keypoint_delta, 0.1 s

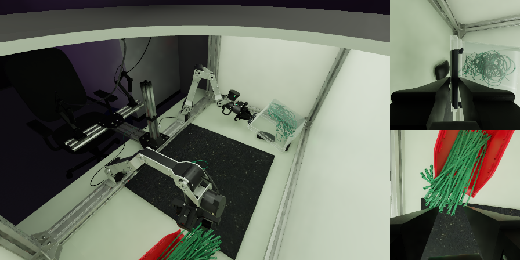R 6 672 285, 6 99 -11, -89 10 44, 54. L 367 730 984, 82 33 -47, 27 -94 -20, 16. Camera 820, 0 64 76, 100 0 0

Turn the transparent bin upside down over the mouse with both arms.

R484501491481502482479496497 L497512503494524505502493499
